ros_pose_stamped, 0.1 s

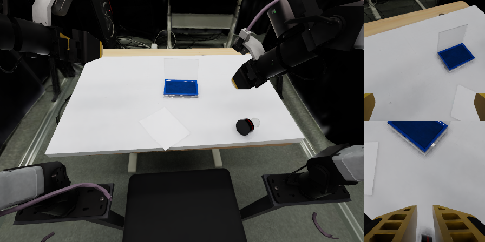R 267 -148 150, 38 43 -82, 64 -76 -10, 14. L 306 254 233, 66 -52 -55, -52 -84 17, 94. Camera -100 48 462, 59 -7 -80, -7 -100 3
right_pose: {position: {x: 0.2668, y: -0.1480, z: 0.1499}, orientation: {x: -0.900, y: -0.313, z: -0.264, w: 0.149}}
right_gripper: {position: 0.0140}
left_pose: {position: {x: 0.3065, y: 0.2535, z: 0.2333}, orientation: {x: 0.857, y: -0.201, z: 0.430, w: 0.200}}
left_gripper: {position: 0.0940}

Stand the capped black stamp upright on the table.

right_pose: {position: {x: 0.2611, y: -0.1636, z: 0.1418}, orientation: {x: -0.953, y: -0.166, z: -0.203, w: 0.153}}
right_gripper: {position: 0.0240}
